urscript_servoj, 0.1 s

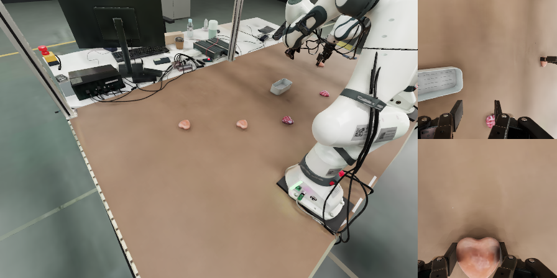R joints -1 24 -6 -129 8 154 -4, 530 -604 16, 0 0 -100, -19 -98 0, 59. L joints -29 21 -14 -107 -42 146 -10, 498 -6 239, 1 -60 -80, 1 -80 60, 46. Camera -2 1097 673, 48 -46 -75, -63 -78 8
servoj([-0.0223, 0.4241, -0.1107, -2.2561, 0.1385, 2.6938, -0.0643]) # right
rq_move(82) # right
servoj([-0.5135, 0.3597, -0.2380, -1.8691, -0.7271, 2.5416, -0.1706]) # left
rq_move(122) # left

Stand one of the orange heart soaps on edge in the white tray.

servoj([-0.0170, 0.3680, -0.1075, -2.2714, 0.1567, 2.6469, -0.0226]) # right
rq_move(200) # right
servoj([-0.5237, 0.3847, -0.2493, -1.8548, -0.7365, 2.5662, -0.1690]) # left
rq_move(121) # left
